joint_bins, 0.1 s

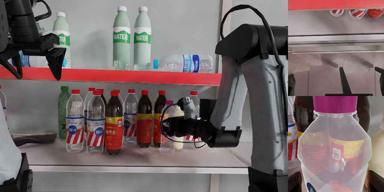R joints 7 105 29 71 -30 -2, 413 -97 126, 80 60 -7, 60 -80 -1, 77. L joints 22 64 91 -91 9 19, 197 280 300, 46 2 -89, 1 -100 -1, 98. Camera -252 -1 297, 99 1 -10, 2 -100 2

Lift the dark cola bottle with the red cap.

124 117 123 116 125 124 199 119 117 110 146 124 117 255
